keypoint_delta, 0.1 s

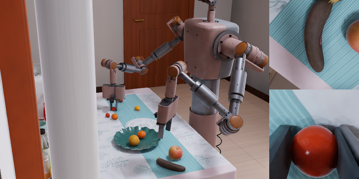R -134 863 1988, 0 100 0, -98 0 20, 27. L 134 700 1351, -9 99 5, 47 0 88, 78. Camera 878, 0 35 94, 100 0 0

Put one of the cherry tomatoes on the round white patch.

R500500500494500501506500499 L500500500497500496502500504
